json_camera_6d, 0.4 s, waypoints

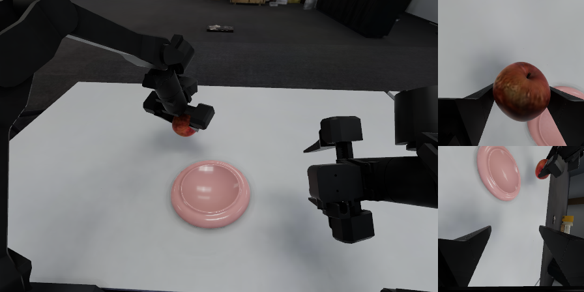R 175 54 397, -34 9 94, -8 -99 7, 85. L -97 -60 609, 13 48 86, 90 30 -31, 67. Camera 460, 1 -73 -68
{"right": {"position": [0.175, 0.054, 0.397], "rotation": [-0.938, 0.051, -0.344, -0.078, -0.995, 0.066], "gripper": 0.085}, "left": {"position": [-0.097, -0.060, 0.609], "rotation": [0.411, -0.821, 0.396, 0.901, 0.302, -0.310], "gripper": 0.067}}

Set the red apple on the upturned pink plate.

{"right": {"position": [0.175, 0.054, 0.397], "rotation": [-0.938, 0.051, -0.344, -0.078, -0.995, 0.065], "gripper": 0.086}, "left": {"position": [-0.057, -0.010, 0.544], "rotation": [0.506, -0.784, 0.359, 0.845, 0.369, -0.386], "gripper": 0.061}}
